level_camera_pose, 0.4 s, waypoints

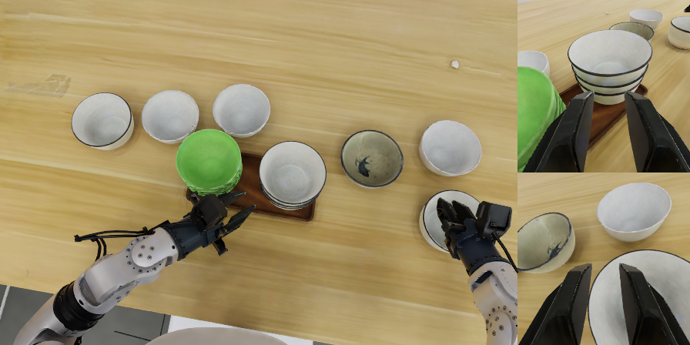R 318 595 146, 0 54 84, 97 21 -13, 22. L -23 575 144, 76 35 55, 59 0 -81, 24. Camera 693, 0 95 32, 100 0 0
R579649286500554584597521487022 L494644286576535555559500419024

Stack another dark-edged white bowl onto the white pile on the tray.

R599651279516554583593519469024 L492640287579536550553499415024
